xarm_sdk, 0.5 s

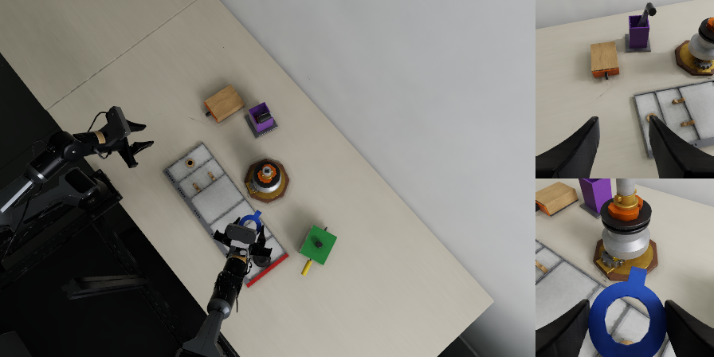R 311 -83 125, 64 43 -63, 56 -83 0, 66. L 229 284 227, 73 -14 -67, -20 -98 -1, 45. Camera 278 -204 1387, 12 16 -98, 79 -61 0
right.set_servo_cartesian([311.1, -83.0, 125.3, -179.7, -50.9, 33.6])
right.set_gripper_position(560)
left.set_servo_cartesian([229.5, 284.3, 226.9, -179.4, -48.1, -11.7])
left.set_gripper_position(385)

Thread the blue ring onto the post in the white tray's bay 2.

right.set_servo_cartesian([279.6, -104.9, 88.6, -180.1, -56.4, 32.6])
right.set_gripper_position(513)
left.set_servo_cartesian([229.5, 284.5, 226.8, -179.4, -48.1, -11.6])
left.set_gripper_position(388)
